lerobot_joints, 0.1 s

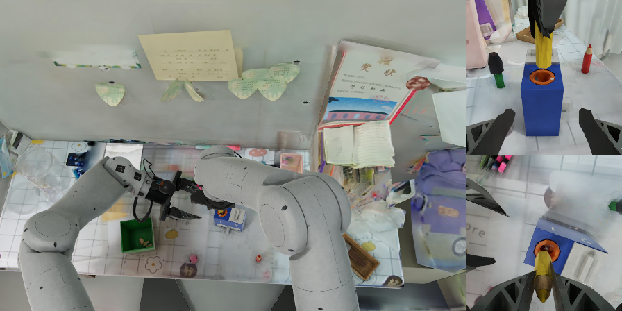R joints 34 -104 -63 -88 -161 30 -24, 395 26 142, 1 2 -100, 13 -99 -2, 15. L joints 21 -54 26 -52 -70 -35 -67, 407 83 90, -19 -88 -43, -98 21 0, 60. Camera 66 -32 1227, 41 2 -91, 4 -100 -1
{"right_j1.pos": 33.8, "right_j2.pos": -103.9, "right_j3.pos": -63.4, "right_j4.pos": -87.8, "right_j5.pos": -161.3, "right_j6.pos": 29.6, "right_j7.pos": -24.4, "right_grip.pos": 19, "left_j1.pos": 21.2, "left_j2.pos": -53.5, "left_j3.pos": 26.0, "left_j4.pos": -52.1, "left_j5.pos": -69.8, "left_j6.pos": -34.7, "left_j7.pos": -67.1, "left_grip.pos": 73}

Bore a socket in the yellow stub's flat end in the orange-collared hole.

{"right_j1.pos": 33.1, "right_j2.pos": -104.4, "right_j3.pos": -63.7, "right_j4.pos": -87.0, "right_j5.pos": -161.3, "right_j6.pos": 29.6, "right_j7.pos": -24.9, "right_grip.pos": 0, "left_j1.pos": 21.7, "left_j2.pos": -54.0, "left_j3.pos": 25.9, "left_j4.pos": -51.4, "left_j5.pos": -69.9, "left_j6.pos": -34.8, "left_j7.pos": -67.0, "left_grip.pos": 73}
